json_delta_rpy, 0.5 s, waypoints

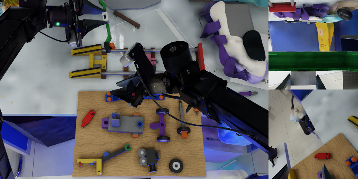R 273 25 181, 13 88 -45, 77 -37 -51, 36. L 478 61 194, 17 -94 -31, 98 15 10, 28. Camera -5 -2 855, 37 -2 -93, -4 -100 1

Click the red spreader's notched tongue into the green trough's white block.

{"right": {"position": {"x": -34.9, "y": 18.2, "z": -21.3}, "rotation": {"roll": -26.8, "pitch": -15.3, "yaw": 23.5}}, "left": {"position": {"x": 0.0, "y": 0.0, "z": -0.1}, "grip": 0.00}}
